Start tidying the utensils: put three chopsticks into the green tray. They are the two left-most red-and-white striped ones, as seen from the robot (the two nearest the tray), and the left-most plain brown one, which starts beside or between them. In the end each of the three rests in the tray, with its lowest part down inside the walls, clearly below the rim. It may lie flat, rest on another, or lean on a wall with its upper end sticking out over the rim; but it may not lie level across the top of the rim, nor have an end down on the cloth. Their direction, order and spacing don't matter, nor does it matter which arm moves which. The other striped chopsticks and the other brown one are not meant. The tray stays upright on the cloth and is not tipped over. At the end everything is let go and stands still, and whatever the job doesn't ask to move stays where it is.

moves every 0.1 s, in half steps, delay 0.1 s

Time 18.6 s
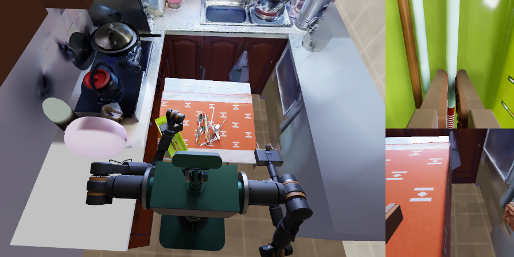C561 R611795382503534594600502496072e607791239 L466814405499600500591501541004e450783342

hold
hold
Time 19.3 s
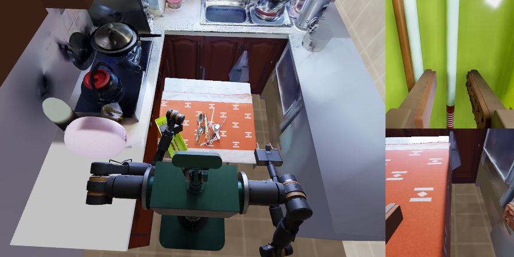C561 R611795382503534594600502496072e607791239 L466815405499600500591501541020e450783341

hold
hold
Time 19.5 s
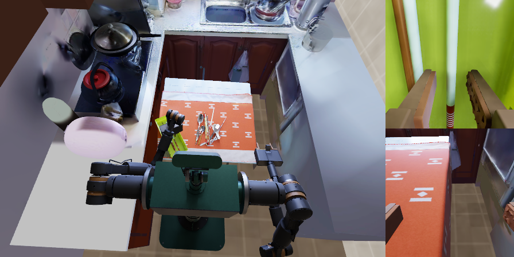C561 R611795382503534594600502496072e607791239 L466815405499600500591501541021e450783342

L500486500
L500472500
L500446502
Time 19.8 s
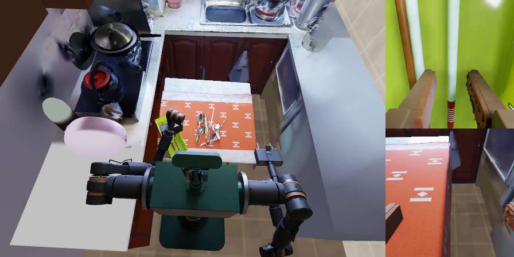C561 R611795382503534594600502496072e607791239 L466814405499600499591502541021e450783342

L500424502
L502418504502500498540
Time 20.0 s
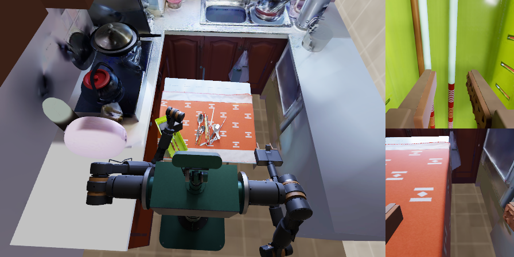C561 R611795382503534594600502496072e607791239 L466807405499600499591502541021e452780345

L502418504502500500540
L502454504502500500540
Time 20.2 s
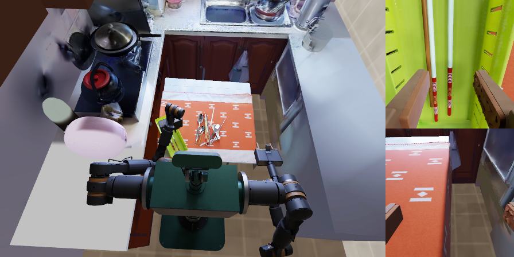C561 R611795382503534594600502496072e607791239 L466798405499600499591501541036e454776348

L502488504502500498530
L500500500500500500519
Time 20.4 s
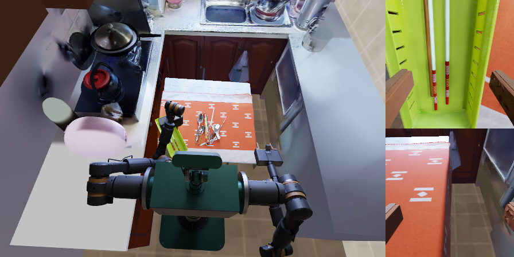C561 R611795382503534594600502496072e607791239 L467793405500600500591500541059e455773349

L500500500500500500507
hold
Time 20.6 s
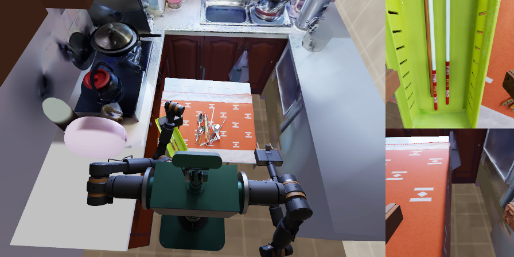C561 R611795382503534594600502496072e607791239 L467793405500600500591500541073e455773349

hold
hold
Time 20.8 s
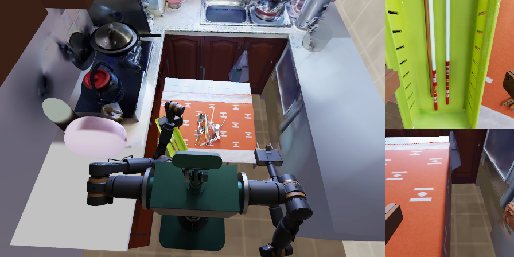C561 R611795382503534594600502496072e607791239 L467793405500600500591500541073e455773349

hold
hold
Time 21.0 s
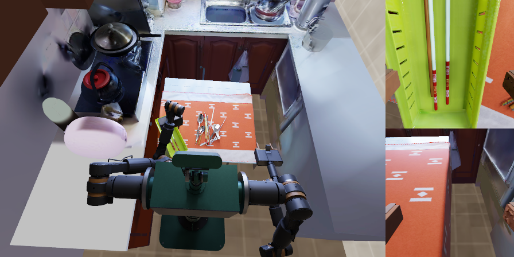C561 R611795382503534594600502496072e607791239 L467793405500600500591500541073e455773349

hold
hold
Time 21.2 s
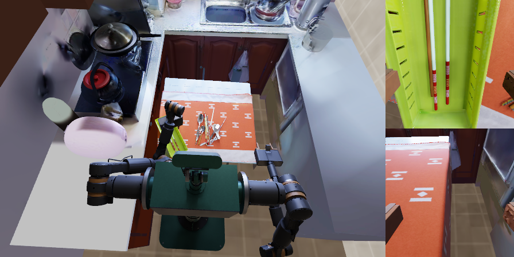C561 R611795382503534594600502496072e607791239 L467793405500600500591500541073e455773349

hold
hold
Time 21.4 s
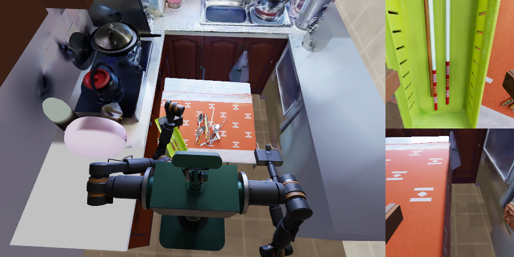C561 R611795382503534594600502496072e607791239 L467793405500600500591500541073e455773349

hold
hold
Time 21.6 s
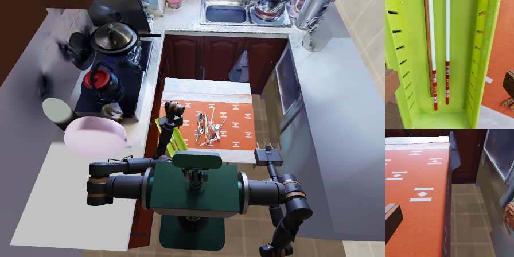C561 R611795382503534594600502496072e607791239 L467793405500600500591500541073e455773349

hold
hold
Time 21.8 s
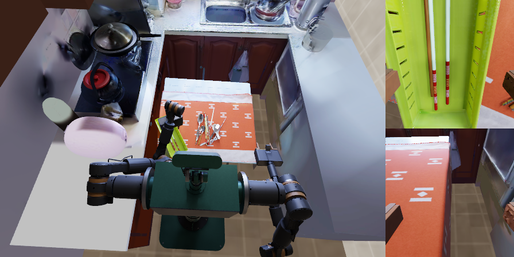C561 R611795382503534594600502496072e607791239 L467793405500600500591500541073e455773349

done
